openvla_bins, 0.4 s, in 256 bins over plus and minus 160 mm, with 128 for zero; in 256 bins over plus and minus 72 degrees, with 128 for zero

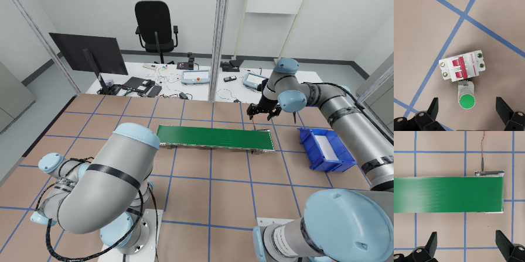R 323 -61 830, 0 55 84, 100 5 -3, 88. L -561 308 849, -2 62 78, 89 -35 30, 89. Camera 933, 2 -62 -78

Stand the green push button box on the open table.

128 128 128 128 128 128 253 128 134 136 128 128 128 255
